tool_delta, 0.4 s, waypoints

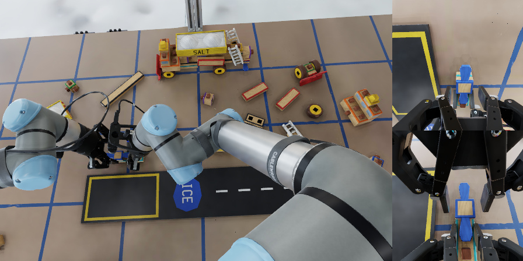R -264 788 253, -49 87 -1, -2 0 100, 31. L -304 760 253, 34 94 1, -2 0 100, 52. Camera 807, -5 92 40, 100 6 0

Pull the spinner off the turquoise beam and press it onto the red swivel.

R500500500500500500469 L502500505500500500500
